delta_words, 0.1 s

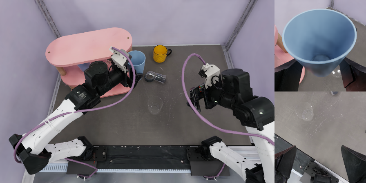R 220 641 330, -44 65 62, 85 7 53, 89. L -33 591 438, 70 16 70, 71 0 -71, 68. Camera 960, -3 87 49, 100 4 0

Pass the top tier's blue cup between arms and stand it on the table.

R right 0 tipaway 0 L right 42 down 53 near 36 tipaway 2 cw 10 tipright 2 close 41
